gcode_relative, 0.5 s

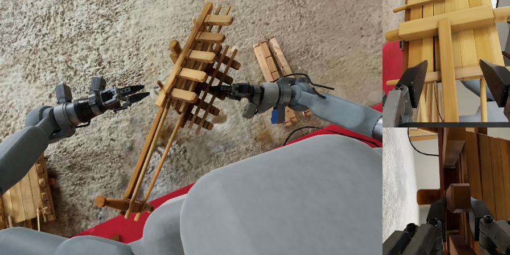R 358 -87 346, 34 93 17, -14 -13 98, 22. L 387 108 426, -2 -100 9, 2 9 100, 61. Camera 108 58 1191, 18 -6 -98, -31 -95 0

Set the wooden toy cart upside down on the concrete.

T1 G91 G1 X-0.3 Y0.6 Z0.1 A0.0 B0.0 C0.0 S0.0
T2 G91 G1 X8.5 Y-7.3 Z2.0 A-1.2 B2.2 C1.1 S61.6
